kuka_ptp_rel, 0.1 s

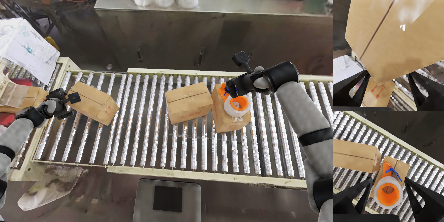R joints -43 44 -33 -85 37 61 -25, 570 -273 259, 39 21 -90, 49 -87 1, 79. L joints -32 55 -38 -60 -8 2 -33, 520 492 128, 48 5 -88, -81 -36 -46, 87. Camera 200 -41 848, 39 6 -92, 6 -100 -4

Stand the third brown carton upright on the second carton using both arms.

R: GRIP(80.1)
L: PTP_REL {A1 -0.57, A2 -2.09, A3 1.15, A4 2.04, A5 -4.67, A6 -3.92, A7 -1.07}
L: GRIP(85.7)
